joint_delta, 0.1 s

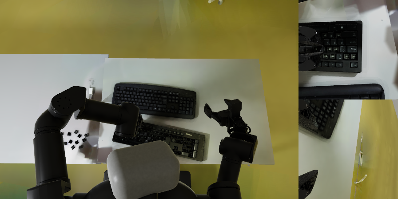R joints 7 -8 -19 -115 11 46 43, 479 -343 121, 77 21 -59, 25 -97 -2, 92. L joints -87 18 -121 -103 -124 -59 15, 339 60 41, -1 0 -100, 98 -21 -1, 14. Camera 69 -24 1301, 33 1 -94, 1 -100 -1

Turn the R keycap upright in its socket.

L500502500499499500500486
